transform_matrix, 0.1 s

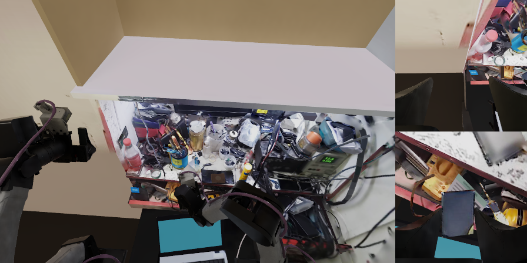R 277 4 -21, 72 31 -62, 40 -92 1, 49. L 268 351 326, 84 0 -54, 0 -100 1, 87. Camera -80 -44 823, 67 2 -74, 6 -100 3
right matrix: 0.562 0.402 0.723 0.277 0.257 -0.915 0.310 0.004 0.786 0.011 -0.618 -0.021; gripper: 0.049
left matrix: 0.536 0.004 0.844 0.268 0.013 -1.000 -0.003 0.351 0.844 0.013 -0.536 0.326; gripper: 0.087

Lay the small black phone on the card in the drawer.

right matrix: 0.550 0.345 0.760 0.290 0.214 -0.938 0.272 -0.005 0.807 0.013 -0.590 -0.031; gripper: 0.006
